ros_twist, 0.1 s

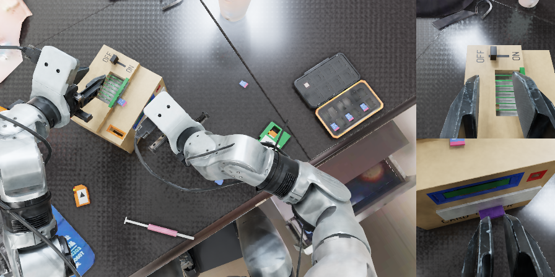R 341 -20 61, 70 33 -63, 43 -90 1, 10. L 424 61 145, 53 -62 -57, -76 -65 -1, 27. Camera 142 -47 720, 19 -6 -98, -35 -94 -1

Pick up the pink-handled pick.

right_twist: {linear: {x: 0.000, y: 0.000, z: 0.000}, angular: {x: 0.00, y: 0.00, z: 0.00}}
right_gripper: {position: 0.010}
left_twist: {linear: {x: 0.000, y: 0.000, z: 0.000}, angular: {x: 0.00, y: 0.00, z: 0.00}}
left_gripper: {position: 0.026}
